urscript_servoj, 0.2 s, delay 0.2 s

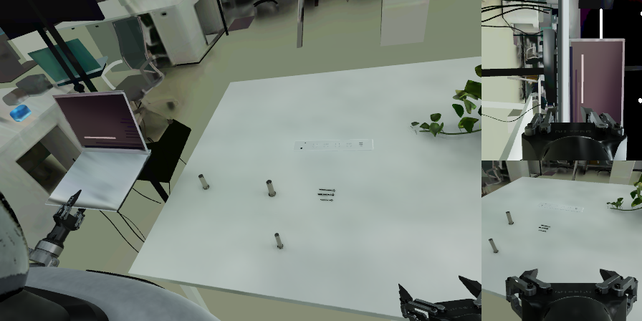R joints -121 72 71 136 21 -32 -38, 304 -328 193, 79 25 -56, 29 -96 -1, 102. L joints 73 -31 -5 -37 -146 33 64, 476 695 159, 99 -3 15, -15 -1 99, 41. Camera 0 -205 801, 67 36 -65, 26 -93 -25
servoj([-2.1051, 1.2606, 1.2398, 2.3677, 0.3608, -0.5556, -0.6657]) # right
rq_move(0) # right
servoj([1.2799, -0.5337, -0.0873, -0.6374, -2.5395, 0.5754, 1.1084]) # left
rq_move(153) # left

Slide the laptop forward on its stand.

servoj([1.2783, -0.5335, -0.0864, -0.6359, -2.5341, 0.5782, 1.1035]) # left
